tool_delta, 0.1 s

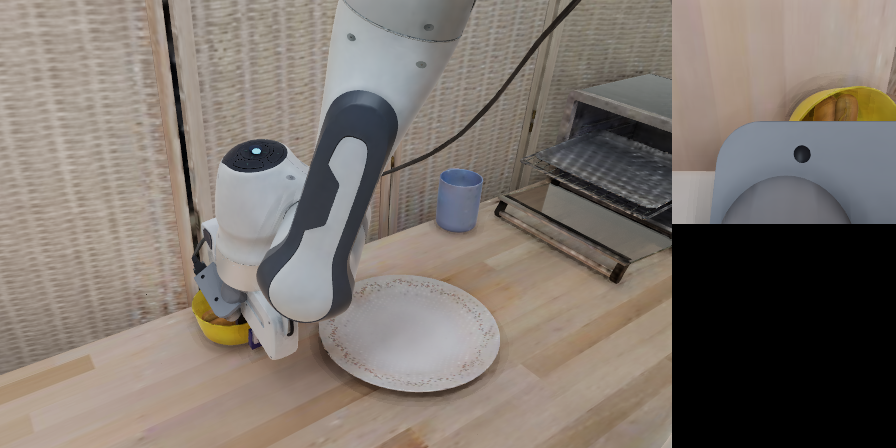R -120 532 628, -11 98 19, -53 -22 82, 29. Camera 566, 0 50 87, 100 -1 0

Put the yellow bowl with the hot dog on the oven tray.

R500502502499500500499
